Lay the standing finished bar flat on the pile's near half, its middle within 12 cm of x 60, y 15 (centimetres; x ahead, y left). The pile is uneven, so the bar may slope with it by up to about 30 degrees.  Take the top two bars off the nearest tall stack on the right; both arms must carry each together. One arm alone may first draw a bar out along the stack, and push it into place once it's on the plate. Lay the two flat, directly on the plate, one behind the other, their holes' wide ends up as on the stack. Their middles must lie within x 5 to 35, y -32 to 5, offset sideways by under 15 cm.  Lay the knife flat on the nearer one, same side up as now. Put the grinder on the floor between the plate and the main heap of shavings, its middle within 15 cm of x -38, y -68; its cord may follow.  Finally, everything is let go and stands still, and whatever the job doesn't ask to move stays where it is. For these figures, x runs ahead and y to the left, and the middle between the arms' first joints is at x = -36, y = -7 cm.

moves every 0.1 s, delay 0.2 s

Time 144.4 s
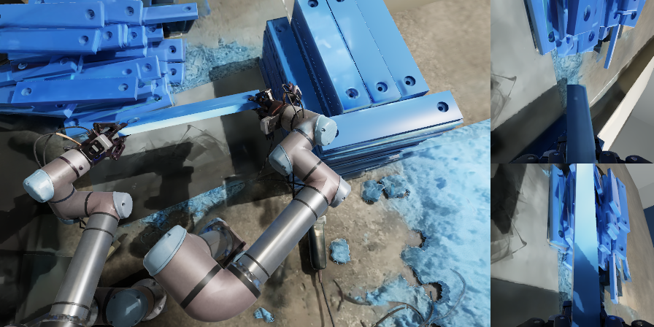C573 R512726372441555558486421560026 L409724348547548574486421560026

R481516506500499501490 L483517502499497502490
R481516506 L482517503500497502490
R481516506 L482517503500497502490
R485512505 L486513502
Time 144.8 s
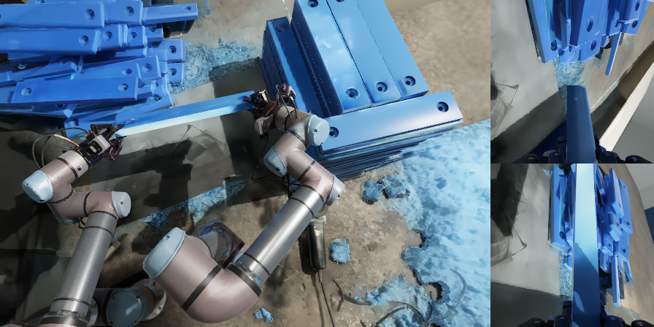C573 R508729373440555558485421560026 L405728348544549575486421560026

R485513505 L486513502
R485513505500499500490 L486514502
R484515505 L485516502500498501490
R483516505 L484517502
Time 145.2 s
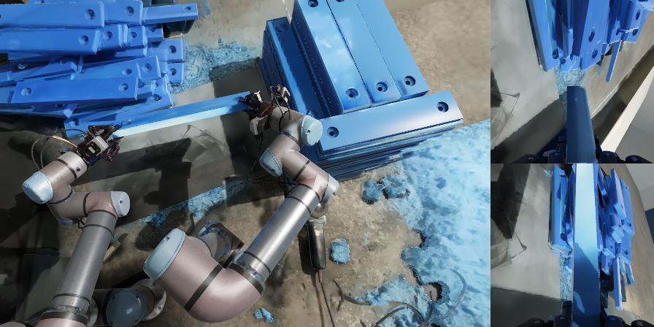C573 R504732375440555558485421560026 L401731349542550576485421560026

R482517505 L484518502499498501490
R482517506 L483518502499498501490
R482517506500499501490 L483518502499498501490
R481517506 L483518502500498501490
